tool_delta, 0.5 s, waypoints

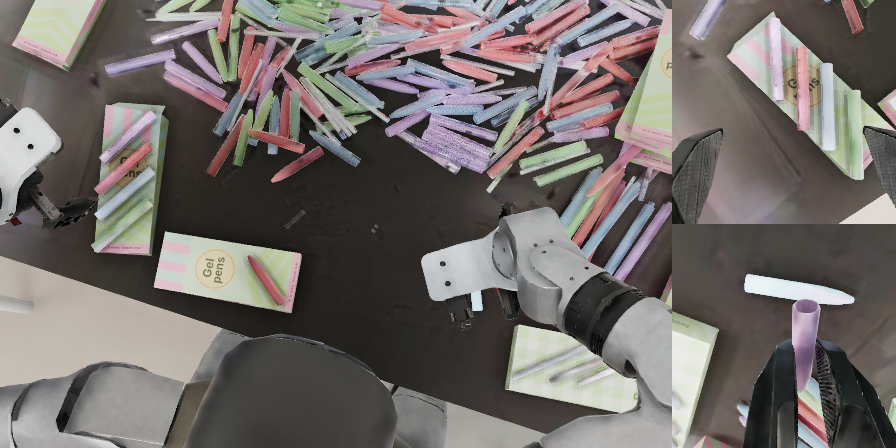R 176 904 94, 1 100 -2, -23 3 97, 10. L -281 851 194, 41 83 37, 68 -1 -74, 82. Camera 951, 0 99 16, 100 0 0

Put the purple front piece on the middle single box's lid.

R501504496499500499490 L500500500500500500501
